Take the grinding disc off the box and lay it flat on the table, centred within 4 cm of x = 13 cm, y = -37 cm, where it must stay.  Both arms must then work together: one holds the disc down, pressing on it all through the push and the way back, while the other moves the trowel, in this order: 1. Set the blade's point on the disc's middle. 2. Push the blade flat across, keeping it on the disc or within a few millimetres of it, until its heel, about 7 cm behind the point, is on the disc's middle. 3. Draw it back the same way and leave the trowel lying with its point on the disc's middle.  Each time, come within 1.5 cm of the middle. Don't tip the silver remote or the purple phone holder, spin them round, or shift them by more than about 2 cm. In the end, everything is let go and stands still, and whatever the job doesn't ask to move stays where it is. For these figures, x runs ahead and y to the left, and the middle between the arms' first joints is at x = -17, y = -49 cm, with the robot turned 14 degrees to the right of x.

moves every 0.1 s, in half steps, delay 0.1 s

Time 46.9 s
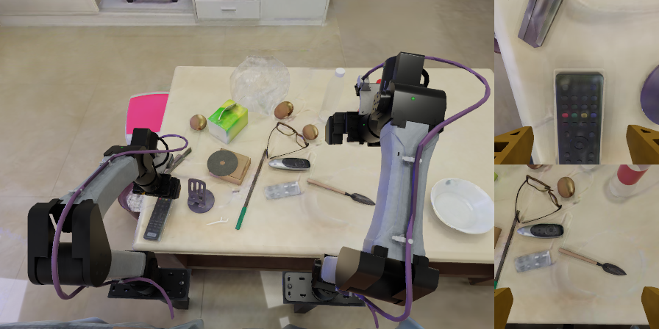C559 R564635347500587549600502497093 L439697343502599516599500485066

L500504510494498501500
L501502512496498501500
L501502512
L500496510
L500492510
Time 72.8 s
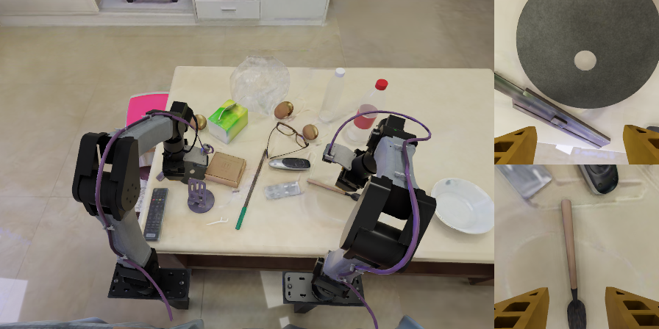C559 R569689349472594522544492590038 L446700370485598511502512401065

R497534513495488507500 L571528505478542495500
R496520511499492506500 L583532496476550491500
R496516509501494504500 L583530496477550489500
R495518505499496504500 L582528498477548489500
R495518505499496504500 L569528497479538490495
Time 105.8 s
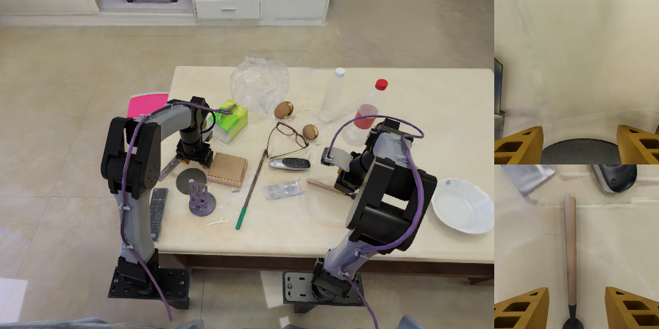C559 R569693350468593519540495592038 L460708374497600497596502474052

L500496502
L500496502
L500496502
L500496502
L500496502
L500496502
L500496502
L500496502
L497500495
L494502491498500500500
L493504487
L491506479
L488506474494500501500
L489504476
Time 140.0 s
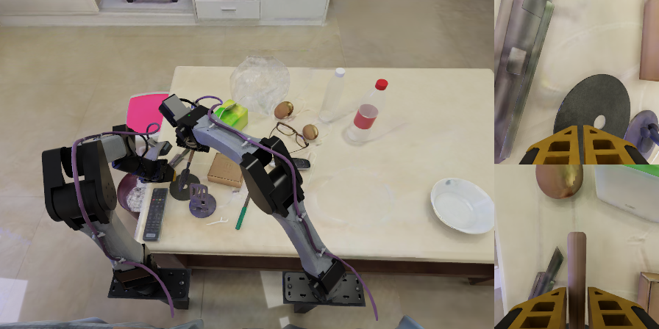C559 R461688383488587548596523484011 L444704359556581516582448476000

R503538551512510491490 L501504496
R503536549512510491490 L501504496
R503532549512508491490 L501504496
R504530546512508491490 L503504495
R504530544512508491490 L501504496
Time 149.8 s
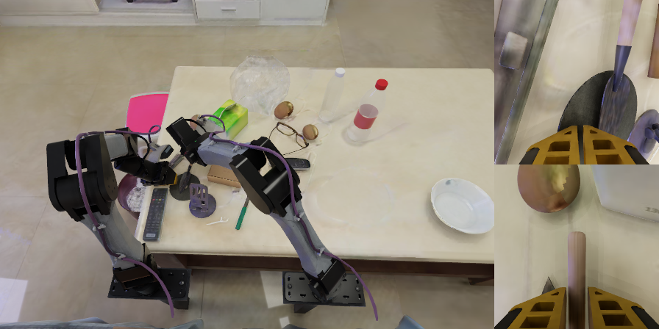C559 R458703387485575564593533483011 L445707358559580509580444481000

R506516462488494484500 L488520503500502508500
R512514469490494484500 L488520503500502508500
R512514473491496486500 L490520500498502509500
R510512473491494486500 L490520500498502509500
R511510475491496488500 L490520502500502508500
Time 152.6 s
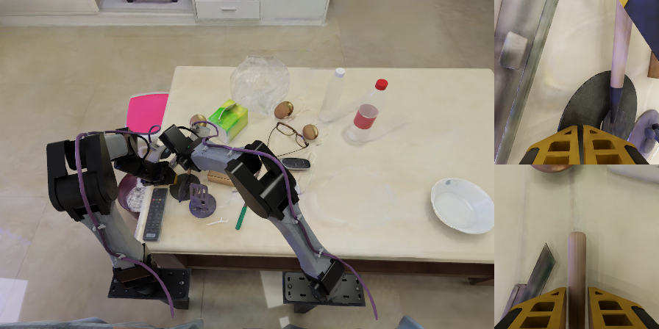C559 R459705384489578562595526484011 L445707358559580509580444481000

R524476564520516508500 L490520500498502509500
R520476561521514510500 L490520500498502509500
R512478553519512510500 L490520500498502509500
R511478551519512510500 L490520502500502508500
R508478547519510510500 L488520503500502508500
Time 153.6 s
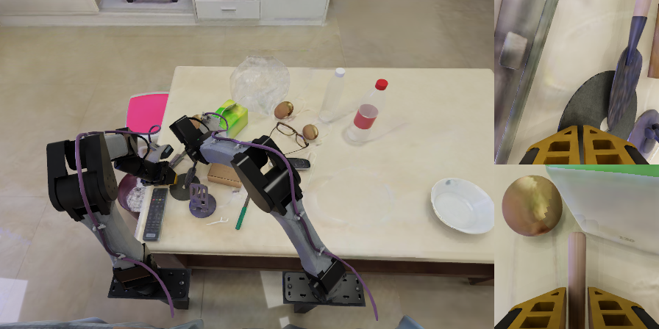C559 R465702393493572569593530478011 L445707358559580509580444481000

R488486519512504508500 L490520500498502509500
R488486519512504508500 L490520500498502509500
R490486519512504508500 L490520500498502509500
R493486522512504508500 L488520503500502508500
R493486522512504508500 L488520503500502508500
R493486522512504508500 L488520503500502508500
R490488521512504508500 L490520502500502508500
R490486521512504508500 L490520500498502509500
R492488518510504508500 L490520500498502509500
R493488516510502506500 L490520500498502509500
R493488514508502507500 L488520503500502508500
R491488514508502507500 L488520503500502508500
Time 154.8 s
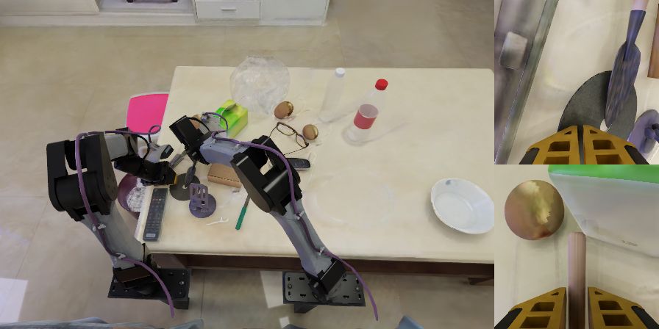C559 R464702394493570571593531478011 L445707358559580509580444481000

R492490512508502507500 L490520502500502508500
R492490512508502507500 L490520502500502508500
R492490512508502507500 L490520500498502509500
R492490512508502507500 L490520500498502509500
R492490512508502507500 L490520500498502509500
R494492510505502505500 L488520503500502508500
R497494507 L488520503500502508500
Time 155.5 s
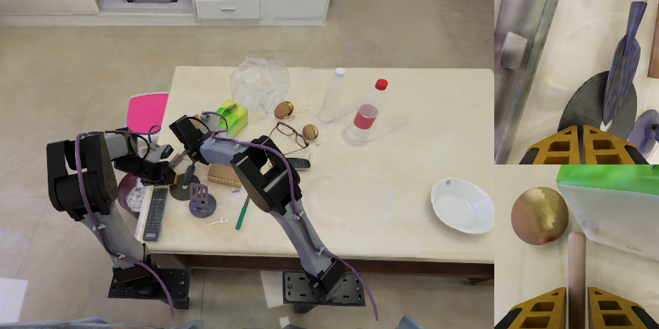C559 R464701395492568573592533479011 L445707358559580509580444481000

R498498502 L488520503500502508500
L490520502500502508500
L490520502500502508500
L490520500498502509500
L490520500498502509500
L490520500498502509500
L490520502500502508500
R498504502 L488520503500502508500
R497510503501502504500 L490520502500502508500
R497518503 L490520500498502509500
R497526503498502502500 L490520500498502509500
R498532502 L490520500498502509500
R500536500496502501500 L488520503500502508500
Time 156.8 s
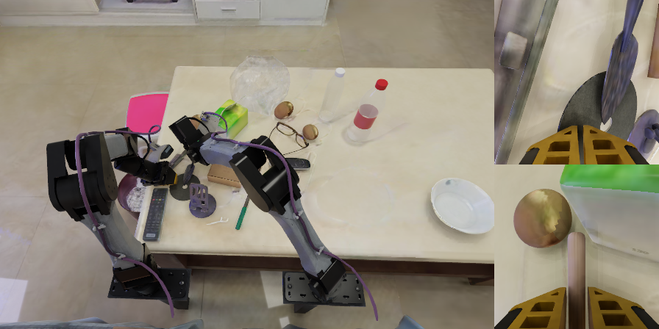C559 R463702396492567573591534479011 L445707358559580509580444481000

R502532498 L488520503500502508500
R503530495494502499500 L488520503500502508500
R505526495493502497500 L490520502500502508500
R505524495493502497500 L490520500500502508500
R505520493495500497516 L490520500498502509500
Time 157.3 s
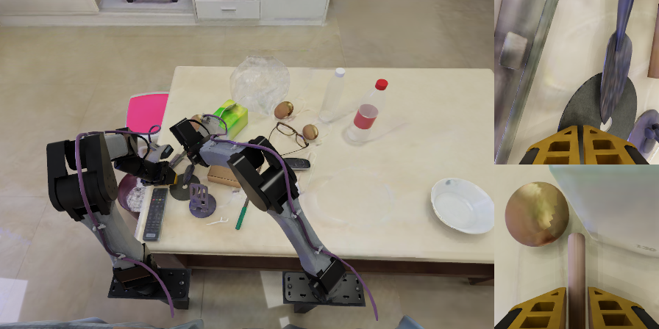C559 R463704396492567573591535478011 L445707358559580509580443481000

R503518493495500497516 L490520500498502509500
R503514495495500497511 L490520500498502509500
R503508495 L488520503500502508500
R503506495 L488520503500502508500
R503506495 L488520503500502508500
R503490495498500500500 L493506504504502507500
R503472495500500502500 L495492505510500506500
R505450493503500505500 L495470505518500506500
R506428490506500507500 L497450505524500507500
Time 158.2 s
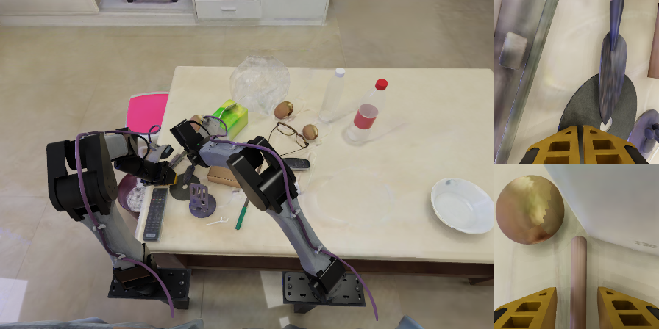C559 R463706396492568573591535477026 L445707358559580510580444481000

R508404488508500510500 L492424508535500511500
R510378488511500514500 L488406511539498512500
R510368490514500515500 L480404511541494511500
R512374487514500515500 L473408508539492512500
R511400485511500512500 L470428505531490510500
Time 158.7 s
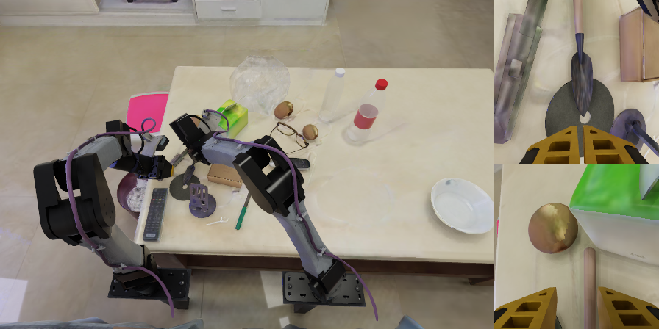C559 R464693396489563577589541479026 L443693360554579528584453471000

R511420483508500508500 L472440504524492509500
R510440488506500507500 L482464500516494507500
R508448490503500505500 L489478498509496504500
R508452492503500505500 L493484497507498505500
R506452490503500505500 L493484497507498505500
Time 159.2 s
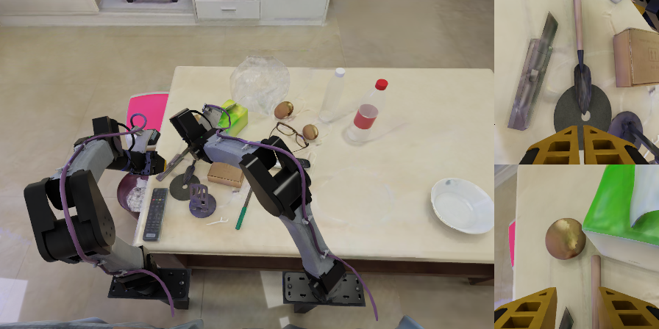C559 R464689395488562578588542480026 L441687360551578536585457470000

R506452490503500505500 L493484497507498505500
R506452490503498505500 L493484497507498505500
R508452490503500505500 L493484497507498505500
R506452490503500505500 L493484497507498505500
R506452490503500505500 L493488497507498503500
R508452490503500505500 L493494497
R508452492503500505500 L496502499
R506452490503500505500
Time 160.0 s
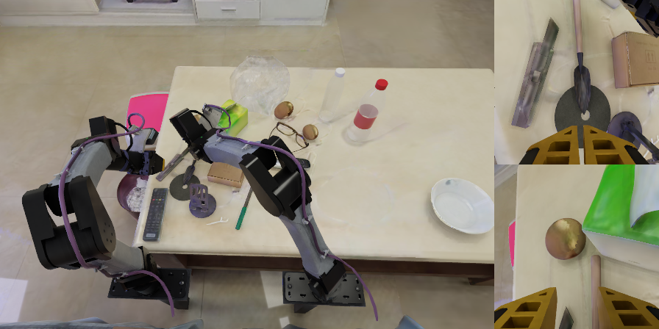C559 R464689395488562578588542480026 L440685360550577538586459470000

R506452490503500505500
R500500500500500500500 L500500500
hold
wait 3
R500500498500500500534 L500498500500500500540
R500500498500500500535 L500498502500500500540
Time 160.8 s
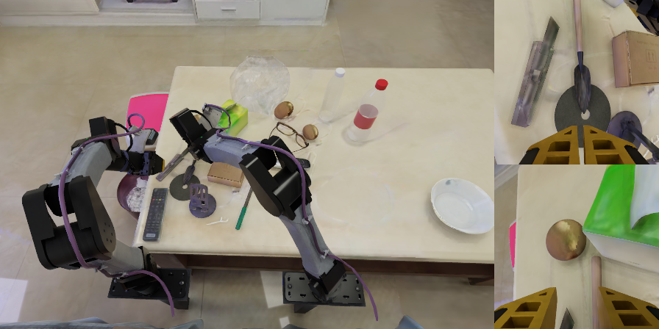C559 R464689395488561578588542480042 L440685360550577538586459470016

R500500498500500500518 L500498502500500500540
L500498502500500500521
L500498502500500500512
L500498502
hold
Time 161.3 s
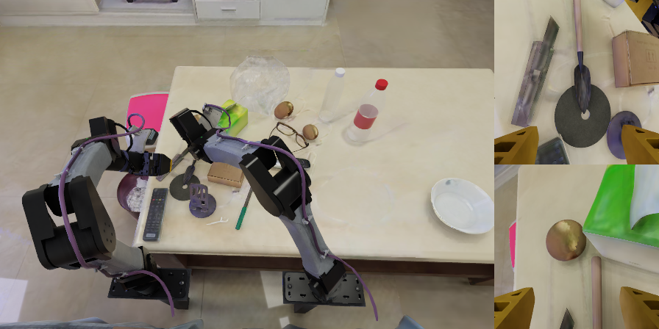C559 R464689395488561578588542480060 L440685360550577538586459470059

hold
hold
hold
hold
hold
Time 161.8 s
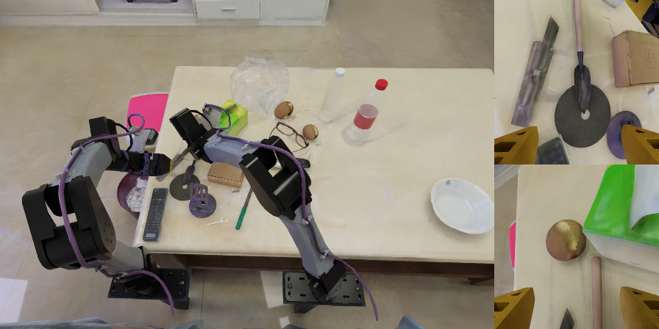C559 R464689395488561578588542480060 L440685360550577538586459470059

hold
hold
hold
hold
hold
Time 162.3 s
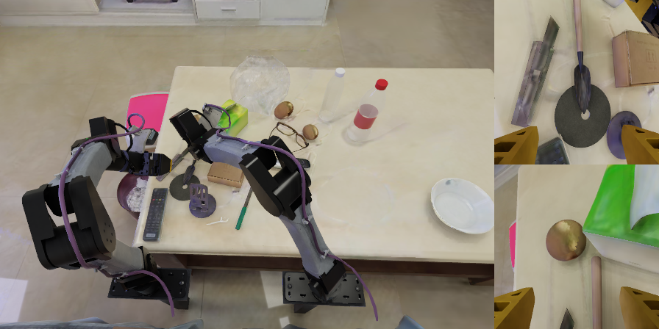C559 R464689395488561578588542480060 L440685360550577538586459470059

hold
hold
hold
hold
hold
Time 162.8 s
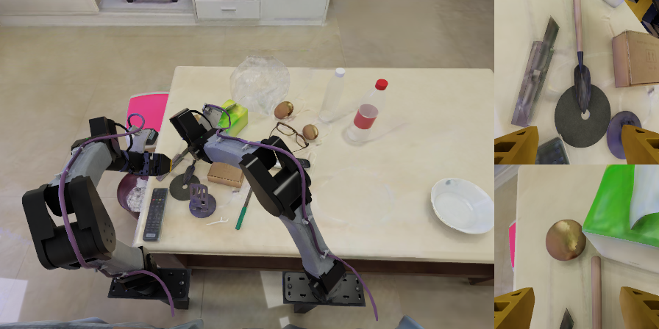C559 R464689395488561578588542480060 L440685360550577538586459470059

done
